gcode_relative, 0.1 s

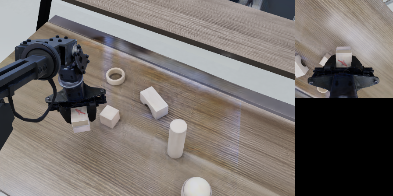R 283 95 78, 0 0 -100, -61 79 0, 29. Camera 17 -181 588, 55 28 -79, 46 -89 0

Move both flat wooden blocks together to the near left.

G91 G1 X-7.5 Y6.1 Z-15.8 A0.1 B-0.1 C-1.4 S15.9
